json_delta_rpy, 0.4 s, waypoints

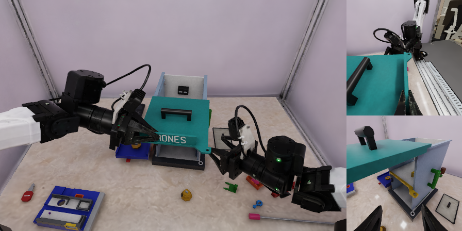R 238 -115 204, 75 64 -18, 64 -77 -2, 59. L 194 54 292, -16 -96 -25, -99 17 -1, 5. Camera -174 19 664, 76 -2 -65, -2 -100 0

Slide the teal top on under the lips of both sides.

{"right": {"position": {"x": 0.7, "y": -0.7, "z": 0.2}, "rotation": {"roll": 0.0, "pitch": 0.0, "yaw": 0.1}, "grip": 0.65}, "left": {"position": {"x": 16.3, "y": -2.4, "z": 1.5}, "rotation": {"roll": 0.6, "pitch": 0.7, "yaw": 0.8}, "grip": 0.00}}
